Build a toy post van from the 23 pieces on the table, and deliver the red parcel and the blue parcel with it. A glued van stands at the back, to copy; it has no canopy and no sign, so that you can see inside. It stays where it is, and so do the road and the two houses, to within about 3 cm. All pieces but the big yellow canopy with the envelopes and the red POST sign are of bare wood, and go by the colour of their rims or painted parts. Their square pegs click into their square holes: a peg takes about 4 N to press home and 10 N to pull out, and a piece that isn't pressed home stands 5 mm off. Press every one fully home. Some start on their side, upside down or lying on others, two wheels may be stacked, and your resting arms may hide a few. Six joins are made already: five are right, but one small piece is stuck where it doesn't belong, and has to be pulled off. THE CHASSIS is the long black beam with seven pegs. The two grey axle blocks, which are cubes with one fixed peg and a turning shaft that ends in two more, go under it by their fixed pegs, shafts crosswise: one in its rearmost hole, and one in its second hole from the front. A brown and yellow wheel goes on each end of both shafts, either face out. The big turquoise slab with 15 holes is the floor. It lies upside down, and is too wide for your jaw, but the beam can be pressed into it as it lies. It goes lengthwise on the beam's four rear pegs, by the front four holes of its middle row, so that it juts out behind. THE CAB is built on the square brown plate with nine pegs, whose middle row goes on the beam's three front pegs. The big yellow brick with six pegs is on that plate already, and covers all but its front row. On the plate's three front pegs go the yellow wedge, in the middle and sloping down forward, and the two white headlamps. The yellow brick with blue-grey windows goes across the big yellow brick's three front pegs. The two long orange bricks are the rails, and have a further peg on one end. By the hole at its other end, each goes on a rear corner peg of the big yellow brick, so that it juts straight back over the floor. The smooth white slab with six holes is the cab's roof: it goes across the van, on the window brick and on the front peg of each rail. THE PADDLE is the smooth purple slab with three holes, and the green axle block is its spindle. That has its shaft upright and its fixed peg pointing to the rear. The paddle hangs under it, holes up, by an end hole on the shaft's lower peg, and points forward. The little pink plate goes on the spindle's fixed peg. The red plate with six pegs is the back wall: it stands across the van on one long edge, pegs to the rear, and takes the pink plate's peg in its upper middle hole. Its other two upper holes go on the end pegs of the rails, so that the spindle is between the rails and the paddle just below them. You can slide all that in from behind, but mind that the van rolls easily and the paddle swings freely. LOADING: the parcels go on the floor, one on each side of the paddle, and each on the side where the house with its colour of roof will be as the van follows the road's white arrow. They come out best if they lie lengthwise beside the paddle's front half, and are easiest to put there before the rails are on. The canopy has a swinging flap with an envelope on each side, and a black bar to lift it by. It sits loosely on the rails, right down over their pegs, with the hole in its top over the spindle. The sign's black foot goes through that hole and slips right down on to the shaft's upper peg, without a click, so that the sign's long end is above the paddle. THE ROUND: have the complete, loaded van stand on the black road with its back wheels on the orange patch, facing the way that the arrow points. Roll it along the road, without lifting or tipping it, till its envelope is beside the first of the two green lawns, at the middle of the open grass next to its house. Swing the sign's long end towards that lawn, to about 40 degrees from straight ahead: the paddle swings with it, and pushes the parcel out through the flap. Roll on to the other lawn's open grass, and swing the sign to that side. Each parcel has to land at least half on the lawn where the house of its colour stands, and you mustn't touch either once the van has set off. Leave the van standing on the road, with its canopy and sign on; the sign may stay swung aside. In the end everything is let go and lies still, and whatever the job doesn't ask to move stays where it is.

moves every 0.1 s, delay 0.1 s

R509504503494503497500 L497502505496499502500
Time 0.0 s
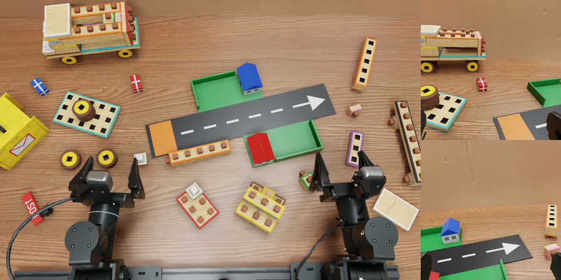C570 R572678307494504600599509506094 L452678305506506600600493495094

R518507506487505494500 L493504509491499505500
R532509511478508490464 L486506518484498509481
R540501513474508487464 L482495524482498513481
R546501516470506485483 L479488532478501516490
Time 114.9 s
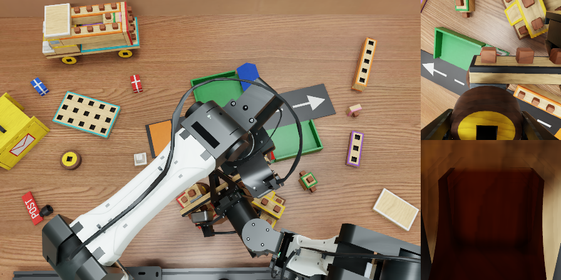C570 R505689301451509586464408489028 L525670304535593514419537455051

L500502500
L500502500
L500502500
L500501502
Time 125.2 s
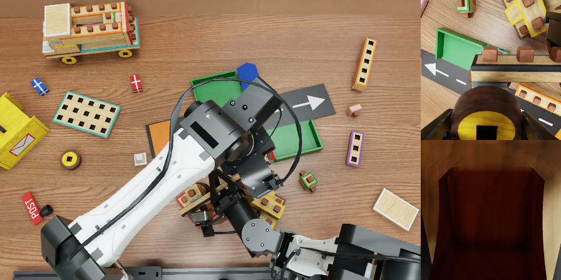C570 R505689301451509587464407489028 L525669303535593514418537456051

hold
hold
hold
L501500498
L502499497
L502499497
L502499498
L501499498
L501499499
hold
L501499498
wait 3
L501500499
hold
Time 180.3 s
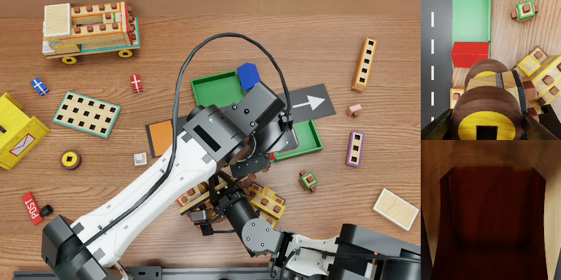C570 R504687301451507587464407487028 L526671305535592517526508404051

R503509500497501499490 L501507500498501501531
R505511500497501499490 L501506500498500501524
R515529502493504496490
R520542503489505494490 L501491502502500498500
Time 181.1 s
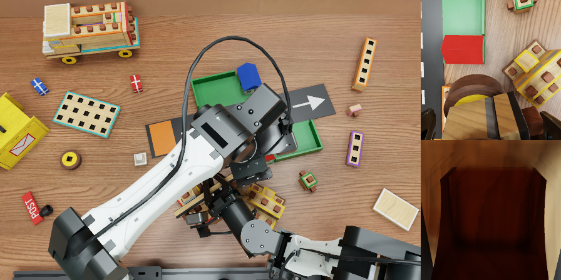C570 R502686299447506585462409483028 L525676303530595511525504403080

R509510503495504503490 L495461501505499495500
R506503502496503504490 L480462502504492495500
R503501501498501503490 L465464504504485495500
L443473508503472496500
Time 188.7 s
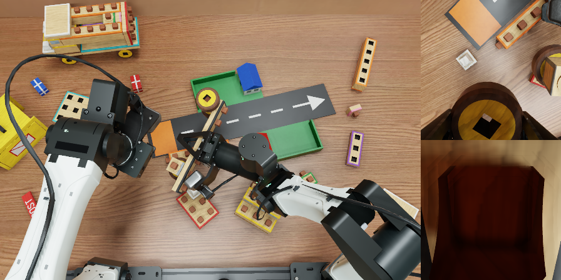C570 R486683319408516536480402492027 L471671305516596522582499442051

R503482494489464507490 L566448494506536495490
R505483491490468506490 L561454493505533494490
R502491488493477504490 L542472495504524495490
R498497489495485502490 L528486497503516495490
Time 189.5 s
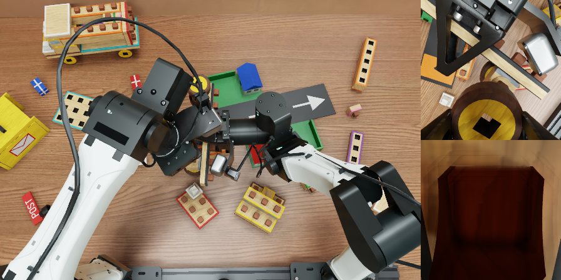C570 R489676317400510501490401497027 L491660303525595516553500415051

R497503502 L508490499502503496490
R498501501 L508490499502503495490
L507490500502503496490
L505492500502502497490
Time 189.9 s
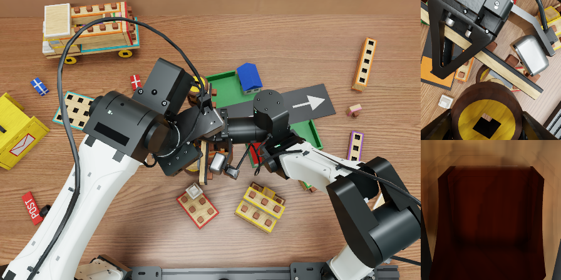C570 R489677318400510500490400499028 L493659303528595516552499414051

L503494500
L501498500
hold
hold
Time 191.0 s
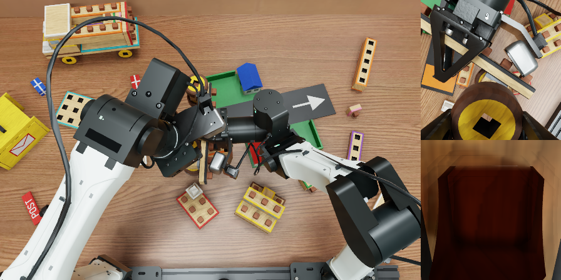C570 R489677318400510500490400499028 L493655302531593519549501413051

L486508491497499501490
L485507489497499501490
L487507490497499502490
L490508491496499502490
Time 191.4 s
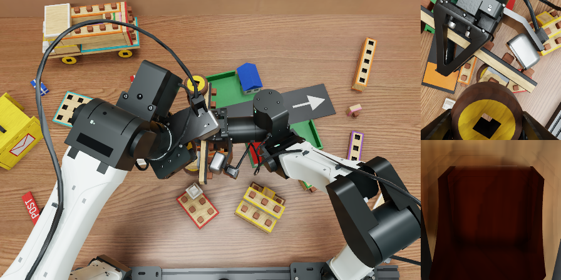C570 R489677318400510500490400499028 L491655301532593520549502413051

L491509493496499502490
L492509493496498502490
L492509493496498502490
L492509493496498502490
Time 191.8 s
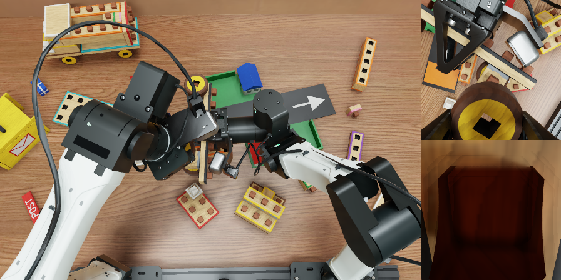C570 R489677318400510500490400499028 L490656301531593519549501413051

L494506495497498501490
L496503497
L498501498
hold
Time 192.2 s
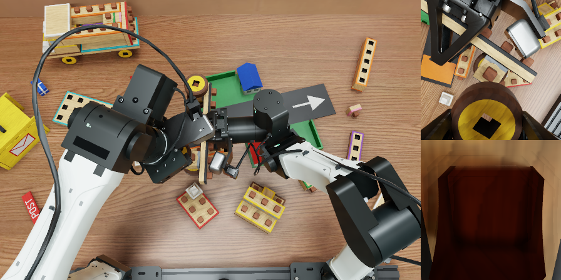C570 R489677318400510500490400499028 L488657300530594517550500414051

hold
hold
L506507503499502501490
L511512505498503501490
L513513506498503501490
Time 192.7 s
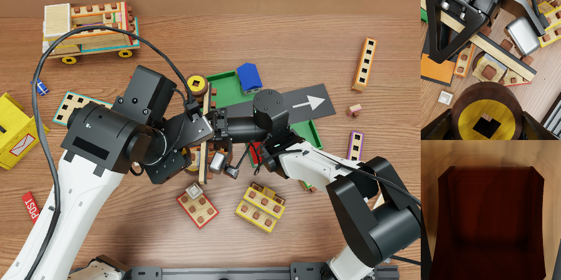C570 R489677318400510500490401499028 L488658299530594516550499414051

L515515508498503501490
L515514507498503501490
L514513507498503501490
L512512507498503501490
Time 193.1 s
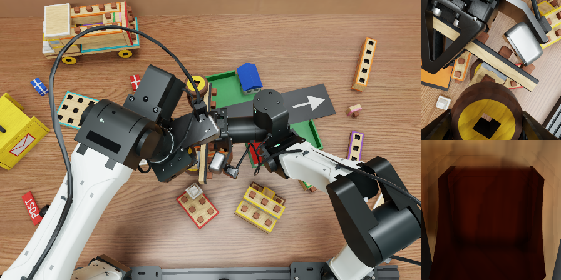C570 R489677318400510500490401499028 L491661301529595514548498412051

L512512507498503501490
L510512505
L509512504
L507511503
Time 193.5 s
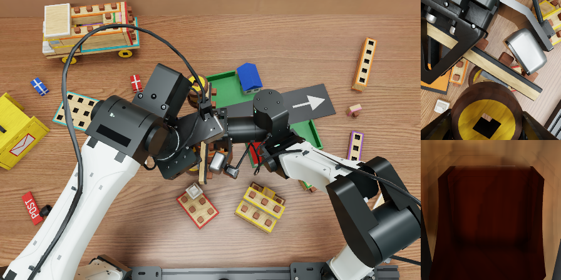C570 R489677318400510500490401499028 L492664302529595512547497412051

L507509503
L507506502
L507504502
L507503503
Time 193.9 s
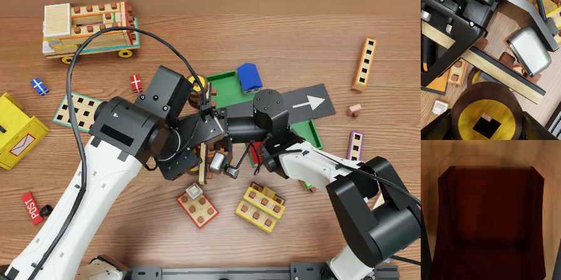C570 R489677318400510500490401499028 L493665302529595512547497412051

L507503503
L507503503
L505504502
L503503502
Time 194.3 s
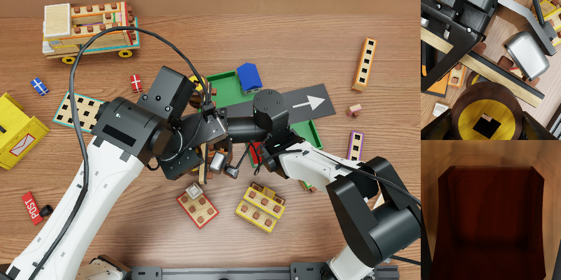C570 R489677318400510500490401499028 L494666302529595512546497411051

L501502501
hold
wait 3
L500503499
L499506498501501500490
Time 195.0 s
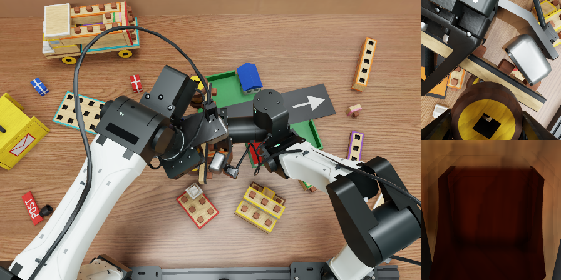C570 R489677318400510500490401499028 L494666302529595512546497411051

L499505498
L499501497
L499497497
L499497497
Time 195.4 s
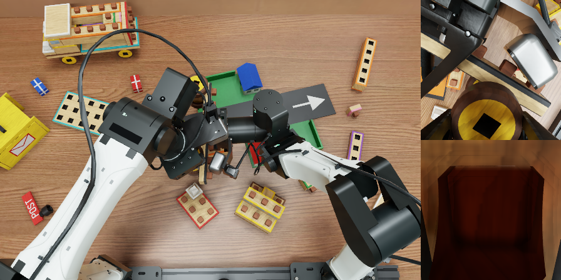C570 R489677318401510500490401499028 L494668303528595511546497411051

L499497497
L499497497
L499497498
L499497498
L499497498
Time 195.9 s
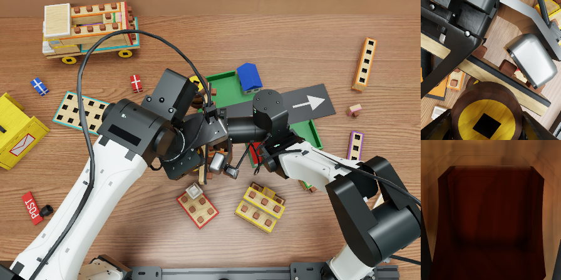C570 R488677318401510500490401499028 L494668302529595512546497411051

L499498498
L499498499
hold
hold
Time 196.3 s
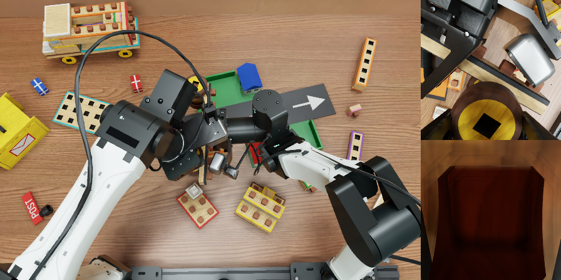C570 R488677317401510499490401499028 L494668302529595513545498411051

hold
L498501500499498500490
L497501501499497499490
L497501501499497499490
L498501500
hold
L498501500
L499501499
L499501500
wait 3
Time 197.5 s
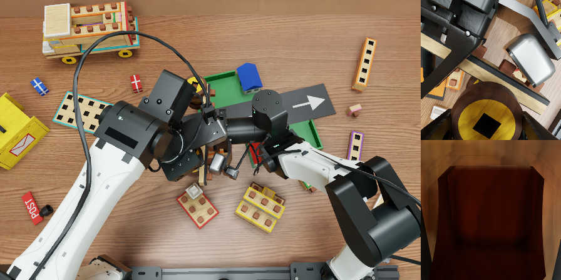C570 R488677317401510499490401499028 L494668302530595512546497412051

hold
L499501500
L500501499
hold
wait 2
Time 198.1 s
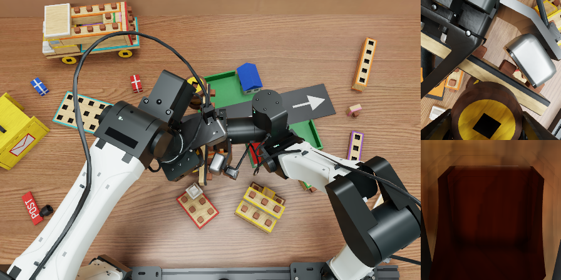C570 R488677317401510499490401499028 L494668302530595512547497412051

hold
L499500499
L498500499
L498500499
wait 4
L499500499
hold
hold
hold
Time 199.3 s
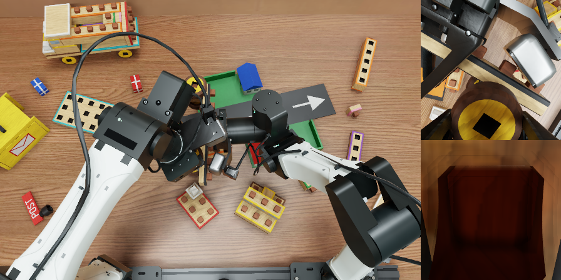C570 R488677317400510499490400499028 L494668302530594513547497412051

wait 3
L499503499
L499505498
L498506498
L498506498
L498508498
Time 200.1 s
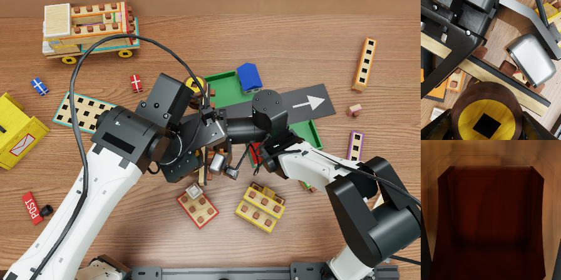C570 R488677317400510499490400499028 L494668302531594515547498412051

L498509497497500502490
L498509497496500502490
L498510497496500502490
L498510497496500502490
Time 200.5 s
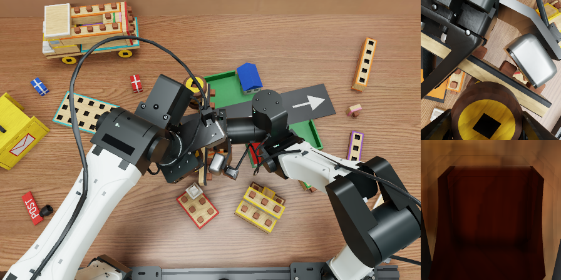C570 R488677317400510499490400499028 L494668302532594515547498412051

L498510497496500502490
L498509497496500502490
L498509497496500502490
L498508497496500502490
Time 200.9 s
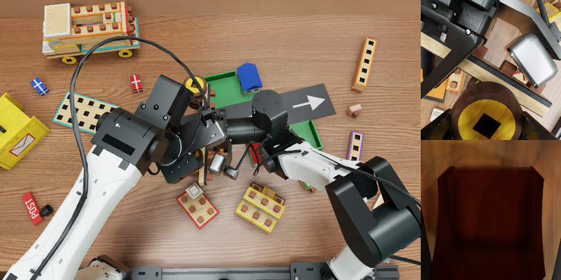C570 R488677317401510499490401498028 L494669302531594515547498412051

L498508497496500502490
L498508498496500502490
L498508498496500502490
L498508498496500502490
L498508498496500502490
L499508498496500502490
L499508498496500502490
L499508498496500502490
L499508498496500502490
L499507498497500502490
L499506498
L499506498497500502490
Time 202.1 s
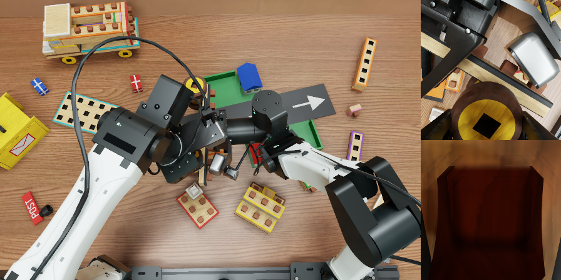C570 R488678317401510499490401499028 L494669302531594514547498412051

L499506498
L499506498
L499506498
L499506498
L499506498
L499506498
L499506498
R500496501 L499507498
R499493501501500501490 L499508499
R499491501 L499509499498500501490
R499490501 L498510498
R499488501502499502490 L498510497497500502490
R499487501502499502490 L498508498498500502490
R499487501502499502490 L498507498498500502490
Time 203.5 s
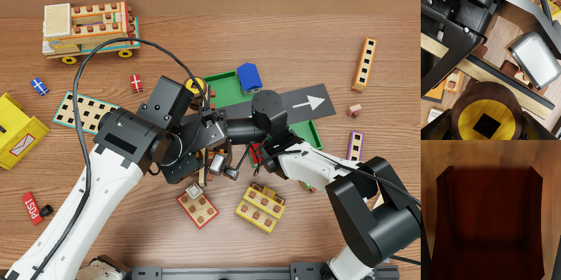C570 R488678317401511499489401500028 L494670301531594514547497412051

R499487501502499502490 L498507498498500502490
R499487501502499502490 L498507498498500502490
R499487501502499502490 L498507498497500502490
R499487501502499502490 L498507498497500502490
R499487501502499502490 L498507498498500502490
R499487501502499502490 L498507498498500502490
R499488501502499502490 L498507498498500502490
R499487501502500502490 L498507498498500502490
R499488502502500502490 L498507498497500502490
R499489502 L498508498497500502490
R499490502 L498509498497500502490
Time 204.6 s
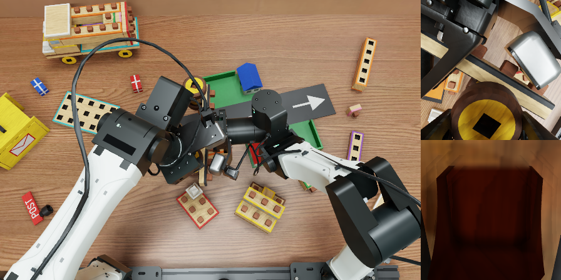C570 R488677317401510498490401499028 L494670301532594514547497412051

R499491501 L498509498497500503490
R500492501 L499510497496500503490
R500493501 L499511497496500503490
R500494501 L499511498496500503490
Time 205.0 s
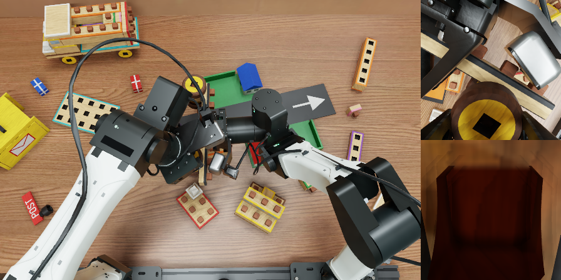C570 R488676317401510498490401499028 L494669302532593515547498412051

R500495501 L498512498495500503490
R500496501 L498512498495500503490
R500496501 L499513497495500503490
R499497500 L499513497495500504490
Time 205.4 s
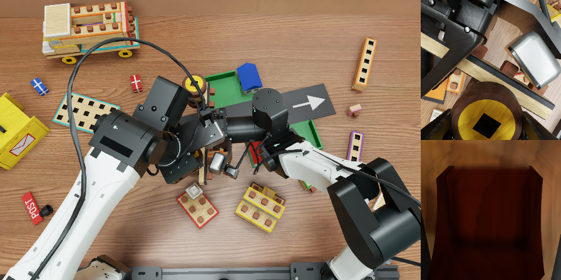C570 R488676317400510498490400498028 L494668302533593516547499412051

R499497500 L499514497495500504490
R499498500 L498514497495500504490
R499498500 L498514497495500504490
L498514498495500504490
L498515498494500504490
L498515497494500504490
L498515497494500504490
L498515497494500504490
L498516497494500504490
R500501499 L499508498497500502490
L500501499500500500490
L500501499500500500531
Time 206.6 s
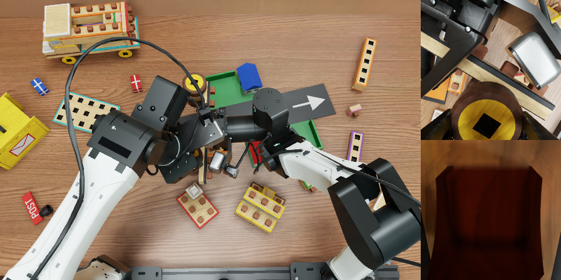C570 R488675317400509499491400498028 L494667302533593517547499412051

R500504499 L501504499499500501531
R501510498 L501505500498500501524
R499520498497500496490 L504506501
R499521498497500496490 L505506501499502501500
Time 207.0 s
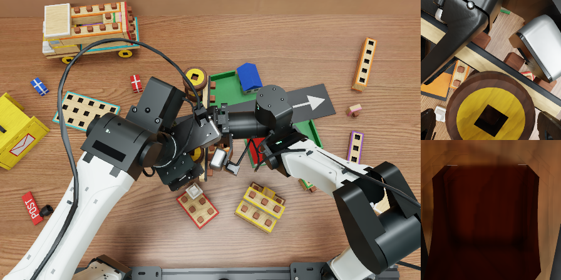C570 R488670318400506499494400496028 L492667302533593518549500413080

R499520498497500496490 L505506501499503501500
R499519498498500497490 L504503500498502501500
R499518498498500497490 L503500500499502501500
R499517498498500497490 L501493500
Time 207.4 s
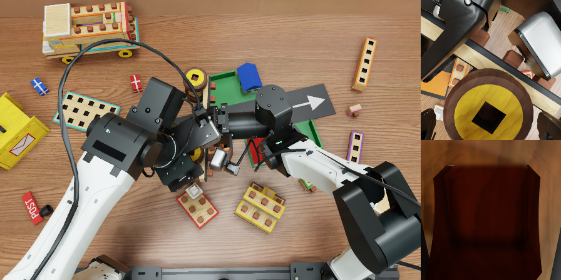C570 R488671318400507499493400496028 L491667300532594516550498413080

R499517497498500497490 L501484502
R499516494500498498490 L505479509505502497500
R499516492501496498490 L507471513509502495500
R499516491500496498490 L507469514509502495500
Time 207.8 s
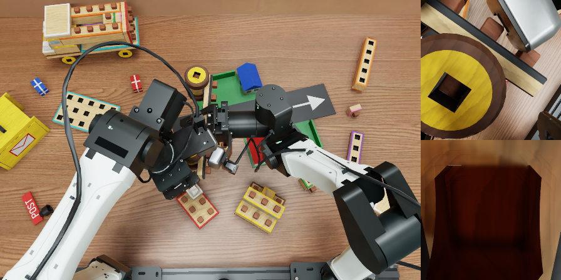C570 R488671319400507503493400498028 L489668297527596509548494413080

R499515492500496498490 L506469513509502495500
R500512492500497498490 L506471515510501494500
R501509493499497499490 L506474515509501494500
R501506495 L506474514509501494500
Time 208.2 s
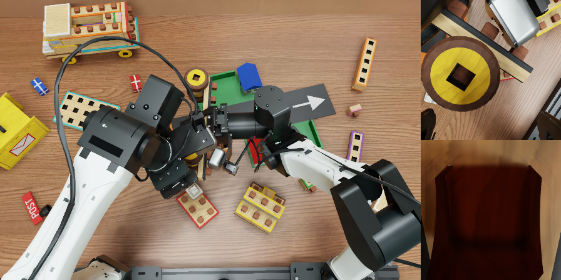C570 R488674319400509501491400497028 L488665296527596509548494412080

R500503497 L507473514509501494500
R500500498 L507473514509501494500
L507474514509501494500
L508477514509501494500
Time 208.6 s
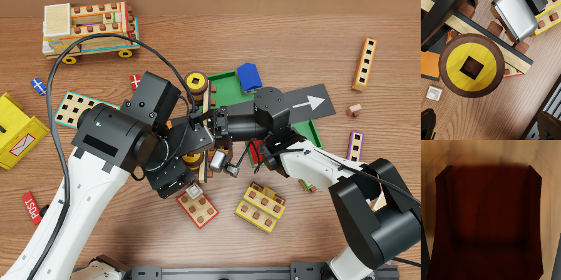C570 R489675318400509500491400499028 L488662296527596509548495412080

L508480514508500494500
L509481514508500494500
L509481514508500494500
L509481513508501494500
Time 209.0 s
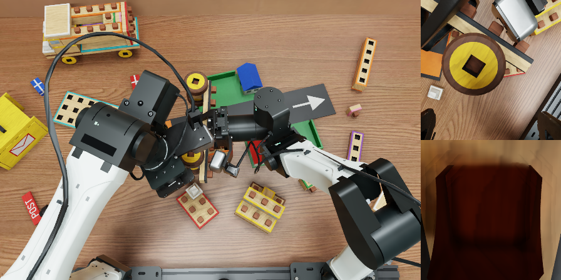C570 R489675318400509500491400498028 L488661296528596510547495412080

L507484510507500495500
L506490508505500496500
L503494505503500498500
L502496502
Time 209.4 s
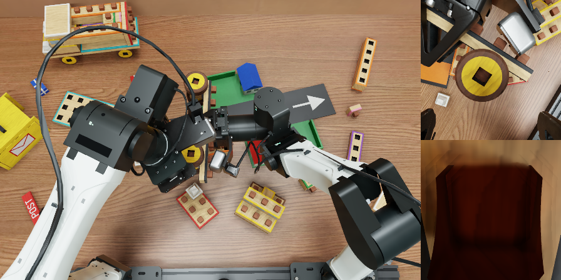C570 R489675318400509500491400498028 L489658299531594514547498412080

L501498502
hold
hold
hold
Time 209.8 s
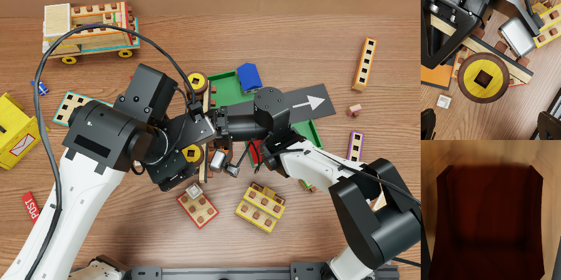C570 R489675318400509500491400499028 L490657299532594515547498412080

hold
L498497494
L496493488
L493487477500500500471
L490481467500500499471
L493484469495499494485
L499490474490498490500
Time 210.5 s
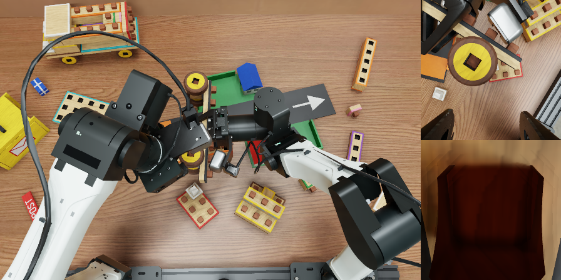C570 R489675318400509500491400499028 L487653292532594514547496412052

L507504489479496480500
L511512502471493471500
L512513513468491462500
L513511516469491456500
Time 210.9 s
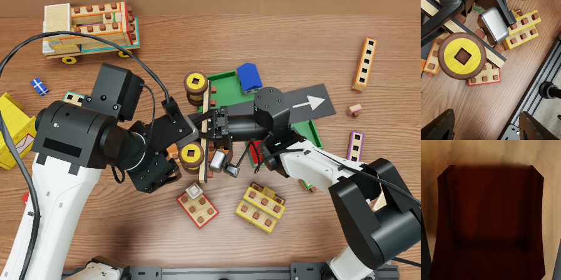C570 R489675318400509500491400499028 L486655295553585498553466423051

L507499523476487452500
L502490528481483450500
R496492491507498504490 L493485534487480451500
R491484483514496508490 L487483537490477453500
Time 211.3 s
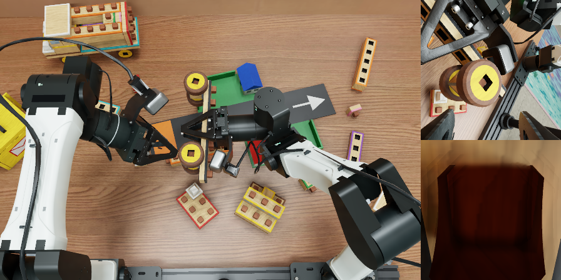C570 R488674318400507500493400495028 L484656306585552497542428445051

R484475469522492513490 L492485529494481463500
R481468460527489517490 L499487520497486472500
R482471462525490516490 L504490509497493482500
R484480469519491512490 L503494500494496488500
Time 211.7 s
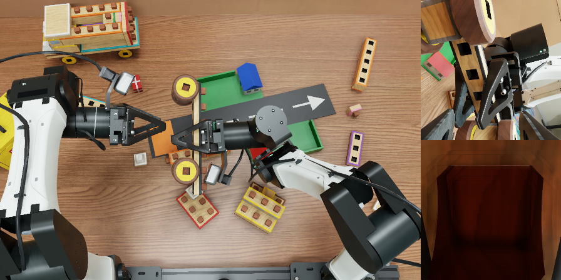C570 R482661305402489487516409463028 L481653315596526511528417452051

R490495485509495505490 L502497497495498493500
R494505497503499501490 L501501497495498495500
R496508504 L501503497495499496500
R497507505 L501503496495499497500
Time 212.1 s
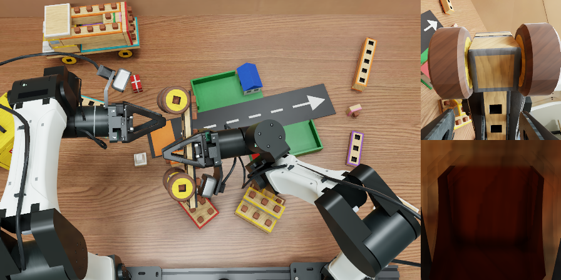C570 R481658300403485481522413456028 L481652315597522512525415454051

R497508505 L501502497497499498500
R497508505 L500502498
R497506505
R498502504
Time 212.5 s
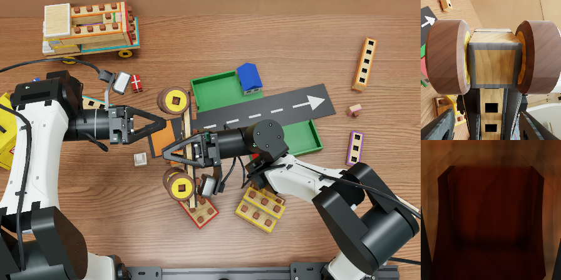C570 R480660301403486481521412457028 L481653315597520512523413457051

R498499503
R499498502
R499499502
hold
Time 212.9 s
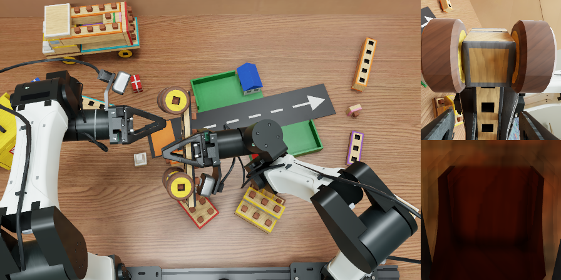C570 R480660301403486482521413456028 L481653315597520512523412458051

hold
hold
R500498500
R500498500
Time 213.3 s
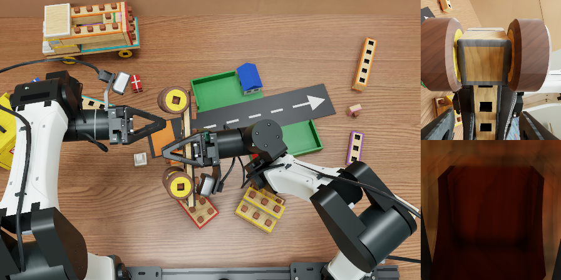C570 R480660301403486482521413456028 L482653315597520512523413457051

R500498500
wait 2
R500498500
R500498500 L509505497501499500500
L516509495501497500500
L516505490493497498500
L519501489484499496500
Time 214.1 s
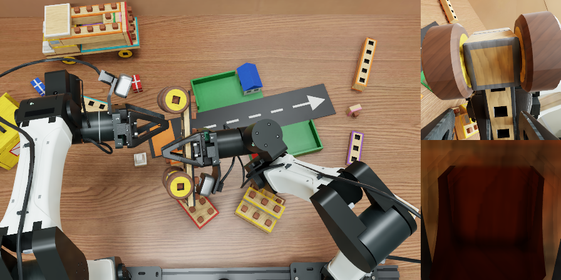C570 R480660302403486482521413456028 L484655314596520518527420446051

L518504496485500497500
L518505498487500497500
L515503496489500498500
L512503496489500499500
